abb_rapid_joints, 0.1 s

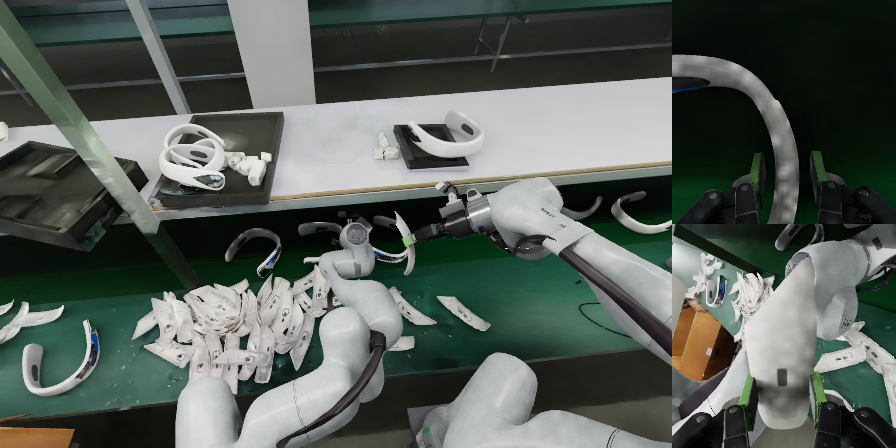R joints 44 -47 -54 -145 18 121 -32, 416 -217 383, 16 78 -60, 44 -60 -67, 46. L joints 103 -81 -121 -85 -76 152 5, 708 -74 10, 55 3 -84, -3 -100 -6, 43. Camera -81 21 1073, 64 -4 -76, -10 -99 -3
T_ROB_R: MoveAbsJ [44.2,-47.1,-53.9,-145.3,18.4,121.4,-32.4], vmax, fine, tool0;
T_ROB_R: g_MoveTo 46.5;
T_ROB_L: MoveAbsJ [103.2,-81.2,-120.6,-85.2,-76.3,152.0,5.4], vmax, fine, tool0;
T_ROB_L: g_MoveTo 42.7;

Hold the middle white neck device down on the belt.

T_ROB_R: g_MoveTo 6.3;
T_ROB_L: MoveAbsJ [102.9,-80.8,-120.5,-85.8,-76.3,151.7,5.5], vmax, fine, tool0;
T_ROB_L: g_MoveTo 43.1;
